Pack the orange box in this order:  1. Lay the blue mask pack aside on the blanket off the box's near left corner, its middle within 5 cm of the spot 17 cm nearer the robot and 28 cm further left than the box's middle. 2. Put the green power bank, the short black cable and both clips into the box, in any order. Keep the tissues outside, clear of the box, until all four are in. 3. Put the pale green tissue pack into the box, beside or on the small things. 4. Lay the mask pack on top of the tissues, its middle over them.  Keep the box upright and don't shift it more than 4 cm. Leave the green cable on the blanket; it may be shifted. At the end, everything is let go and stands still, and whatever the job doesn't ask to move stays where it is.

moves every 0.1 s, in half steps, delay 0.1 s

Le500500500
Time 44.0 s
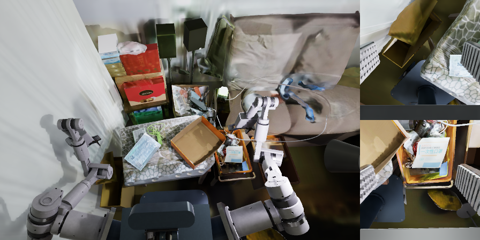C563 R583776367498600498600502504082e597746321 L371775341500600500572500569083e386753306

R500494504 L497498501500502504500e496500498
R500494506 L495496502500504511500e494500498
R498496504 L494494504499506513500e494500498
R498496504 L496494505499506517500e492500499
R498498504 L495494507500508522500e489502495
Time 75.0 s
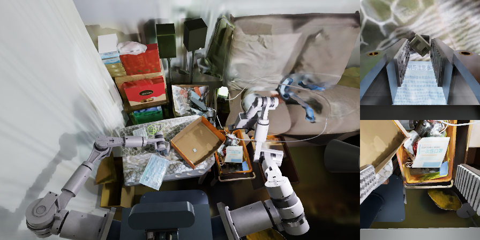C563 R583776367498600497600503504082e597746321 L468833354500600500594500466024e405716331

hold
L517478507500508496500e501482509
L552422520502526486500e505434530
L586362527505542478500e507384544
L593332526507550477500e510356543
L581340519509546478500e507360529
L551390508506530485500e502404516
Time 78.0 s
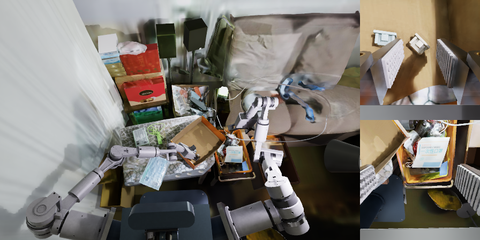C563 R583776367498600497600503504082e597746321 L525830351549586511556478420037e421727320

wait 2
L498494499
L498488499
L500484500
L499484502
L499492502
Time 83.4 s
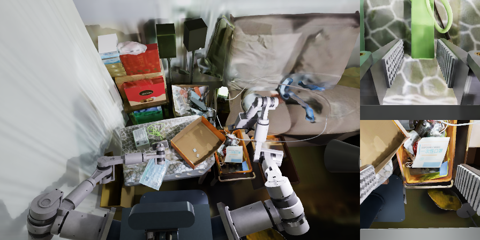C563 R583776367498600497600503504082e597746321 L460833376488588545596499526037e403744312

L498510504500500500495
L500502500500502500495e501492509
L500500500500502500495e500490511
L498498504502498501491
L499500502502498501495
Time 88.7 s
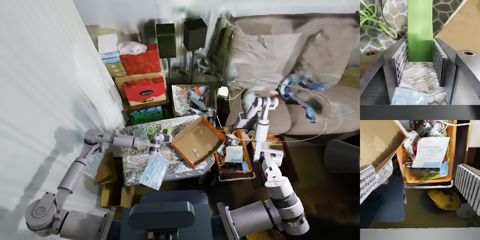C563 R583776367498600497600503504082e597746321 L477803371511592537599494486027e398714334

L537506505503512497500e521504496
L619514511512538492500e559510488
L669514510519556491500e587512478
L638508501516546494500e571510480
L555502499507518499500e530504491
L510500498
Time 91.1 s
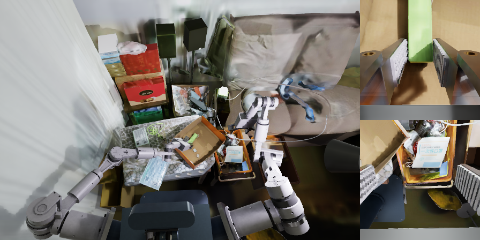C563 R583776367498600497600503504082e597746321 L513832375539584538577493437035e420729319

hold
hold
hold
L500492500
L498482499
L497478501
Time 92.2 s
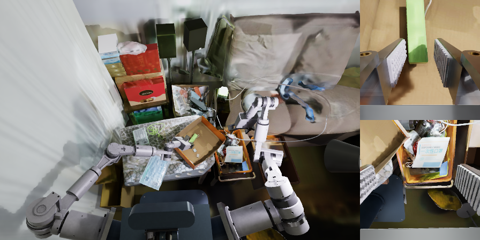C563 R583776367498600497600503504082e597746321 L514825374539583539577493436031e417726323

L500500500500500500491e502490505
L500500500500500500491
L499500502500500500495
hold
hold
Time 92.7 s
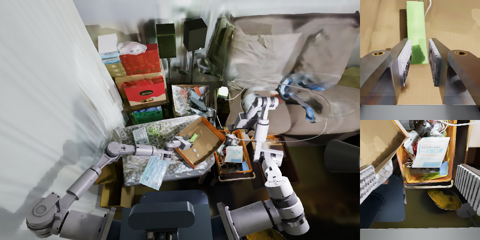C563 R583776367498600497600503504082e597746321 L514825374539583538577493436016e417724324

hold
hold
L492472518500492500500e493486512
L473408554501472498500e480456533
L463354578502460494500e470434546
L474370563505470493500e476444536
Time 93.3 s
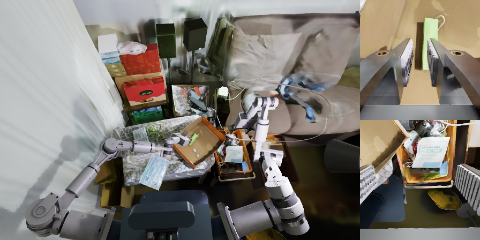C563 R583776367498600497600503504082e597746321 L509809383532583545587492452016e415719328

L490440528503486497500e492474514
L498490506
hold
hold
hold
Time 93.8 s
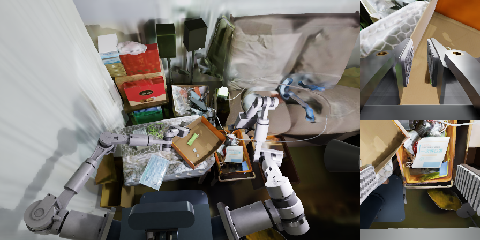C563 R583776367498600497600503504082e597746321 L507800388531582549590492457016e410716330

L454530533497486501500e485524494
L331604592496452505500e450578475
L219668606496428514500e425614456
L314612550495456511500e455570468
L382568512496476509500e472540478
L437536506498488504500e486522488
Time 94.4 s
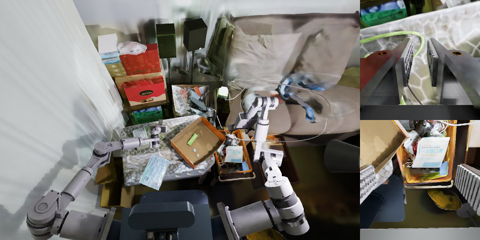C563 R583776367498600497600503504082e597746321 L464826405505584554600498494016e401730325

L477516499
hold
hold
hold
L505508504500504500500
L510516508500508500500
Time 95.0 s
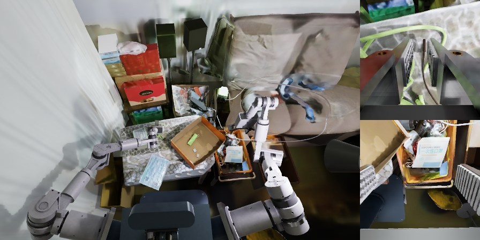C563 R583776367498600497600503504082e597746321 L459829406503585553600499496016e400732323

L504520510
L502520512
L501510507
L500510504
L500514506
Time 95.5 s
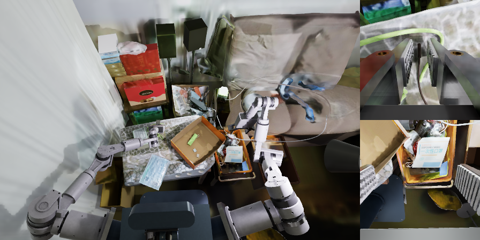C563 R583776367498600497600503504082e597746321 L460833408504585553600499494016e404733322

L500512506
L501506503499500502495e513492501
L500500500500500500495
L500500500500500500495
L501502498499500502495
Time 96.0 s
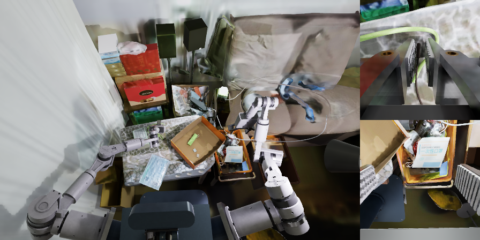C563 R583776367498600497600503504082e597746321 L460833409504585553600499495011e406733322

L503500499500500500495
L502500501500500500495
hold
hold
hold
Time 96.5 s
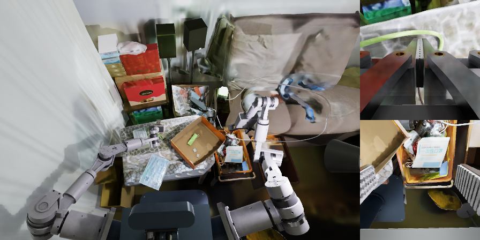C563 R583776367498600497600503504082e597746321 L460833409503585553600499495000e407733322

hold
L499504502
L498508504
L499504502
hold
L500492496500494494500
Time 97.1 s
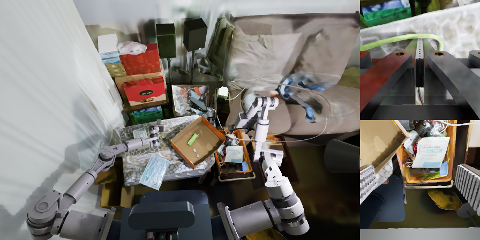C563 R583776367498600497600503504082e597746321 L461833410503584553600499495000e406733322

L498482495503488488500
L494478500503492493500
L496478498
L497476501
L500478500e488478519
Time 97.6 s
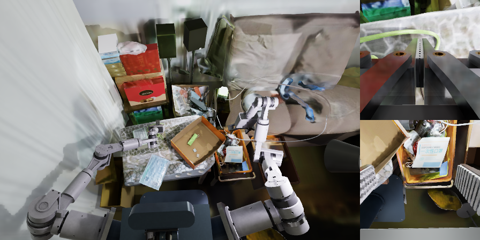C563 R583776367498600497600503504082e597746321 L461829407505584554600494500000e401732324

L499486502e494482515
L498494504
hold
hold
L500500500500500500517
L500500500500500500517
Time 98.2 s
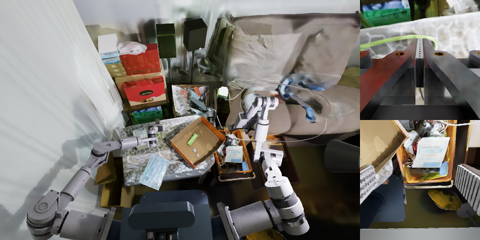C563 R583776367498600497600503504082e597746321 L461827407505584554600494500002e399730325

L500500500500500500514
hold
hold
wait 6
L499504502499502502500
L501508503
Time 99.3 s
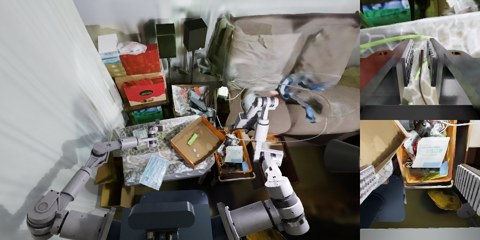C563 R583776367498600497600503504082e597746321 L460827408505584554600494499015e400730325

L502508501499502502500
L500508500
L502506501499502502500
L502506501
L502506501
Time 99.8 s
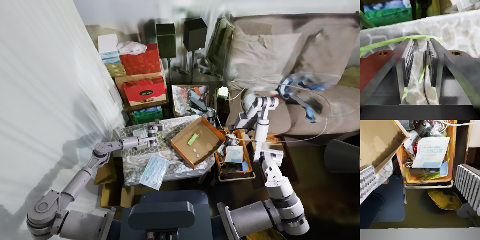C563 R583776367498600497600503504082e597746321 L460829408504584554600496498015e401730325

L500506500499502502500
L500506500
L500504500
Le507490505
L500504500499502502500e508490506
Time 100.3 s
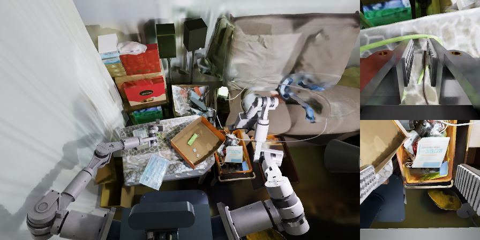C563 R583776367498600497600503504082e597746321 L461831408504585553600497497015e403730324

L498504504
L501504503
L502504501501500503500
L500504500
L503504499499502502500
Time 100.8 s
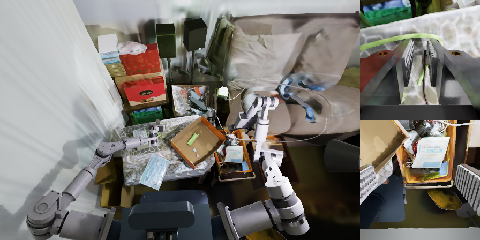C563 R583776367498600497600503504082e597746321 L461832409503585553600498496015e405730324

L500504500
L499502502
hold
hold
hold
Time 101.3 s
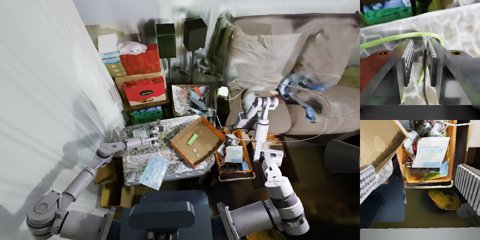C563 R583776367498600497600503504082e597746321 L460832409503585553600499496015e406730324

hold
L502502501
L503504499
L504504500
L504504502
L504504502
L502504501
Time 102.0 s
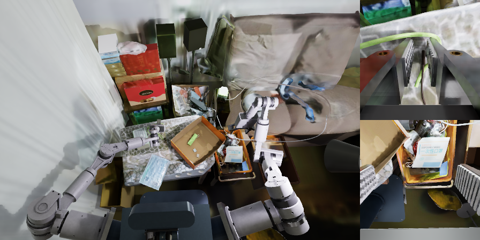C563 R583776367498600497600503504082e597746321 L461833409503585553600499496015e408730323

L502504501
L501504503
Le505492504
L500502500e504490506
L498502506
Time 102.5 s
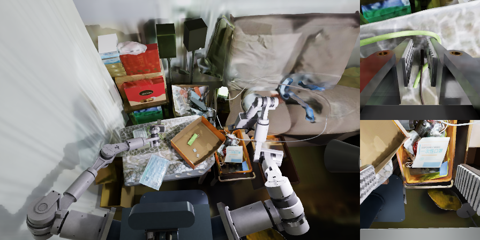C563 R583776367498600497600503504082e597746321 L462834409503585553600499496015e410730323

L501502503
L500502500500500500495
L500502500500500500495
L499500502500500500495
L502500501500500500495
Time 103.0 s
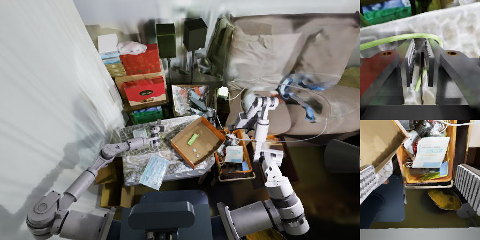C563 R583776367498600497600503504082e597746321 L461834410503585553600500496011e410730323

L500500500500500500495
L500500500500500500495
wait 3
L500500500500500500507
hold
hold
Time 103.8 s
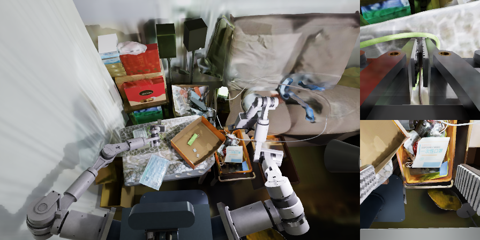C563 R583776367498600497600503504082e597746321 L462834410503585553600499495004e410730323

hold
L499492497502498496500
L500484494501496492500
L501484492500496494500
L500482496502496496500
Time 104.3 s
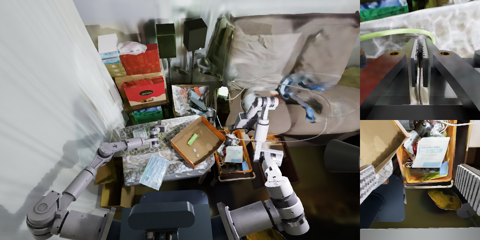C563 R583776367498600497600503504082e597746321 L462832408505584554600496498004e406728325

L499482497
L498480499
L502480501
L501480503
L500488500
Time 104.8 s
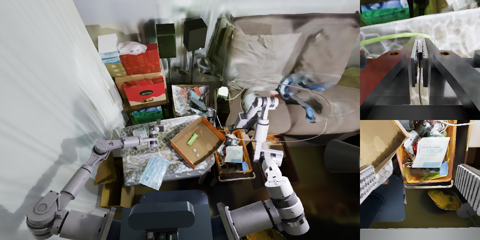C563 R583776367498600497600503504082e597746321 L462827407505584554600495498004e402726327

L500496500
hold
hold
L520472504501508498500e493482512
L564414507503522493500e483442534
L587370504504532491500e478412547
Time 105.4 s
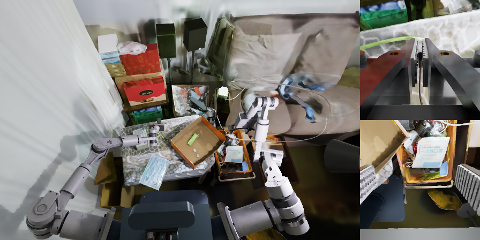C563 R583776367498600497600503504082e597746321 L468819407511584554599492491005e400722330

L565390499504526495500e483424536
L526448500503510497500e491466516
L504488502
hold
hold
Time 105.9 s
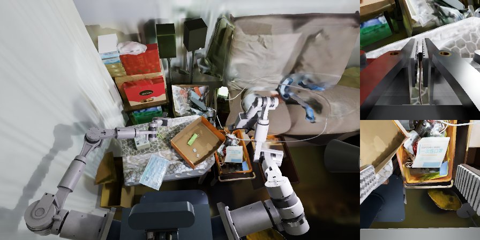C563 R583776367498600497600503504082e597746321 L478804407520582554597489479005e401711335

hold
L570502462501514498500e531506493
L695502382503540493500e590514477
L714500356502546490500e597516471
L606502418500524496500e550508484
L516500487
hold
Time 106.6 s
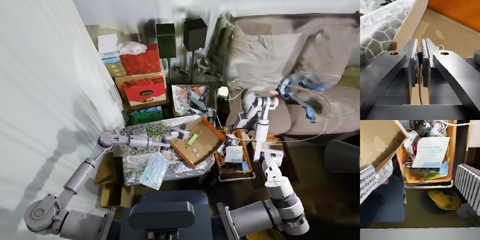C563 R583776367498600497600503504082e597746321 L510805386537580548589485457005e413715331

hold
hold
L516530492503506499500e511526485
L553594461509520495500e528580449
L572638422511532494500e538614419
L558614414508528497500e530590428
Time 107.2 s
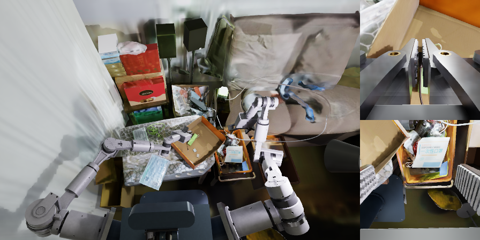C563 R583776367498600497600503504082e597746321 L519820380546575547581486443005e416723325

L523554449501512498500e513540464
L505512489
hold
hold
hold
